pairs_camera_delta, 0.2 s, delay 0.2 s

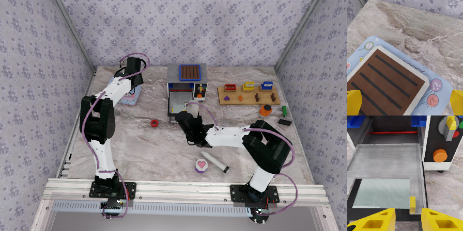R 76 -16 942, -1 -53 85, 100 -1 1, 24. L -239 -190 1026, -34 -21 92, 92 -29 27, 79. Camera 906, -2 -53 -85

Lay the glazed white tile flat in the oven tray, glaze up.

R: position x=+1 y=-1 z=+0 rotation rx=+0.2 ry=+0.5 rz=+0.3 grip=+1 | L: position x=+5 y=-4 z=+13 rotation rx=-0.9 ry=-1.4 rz=-0.3 grip=+1
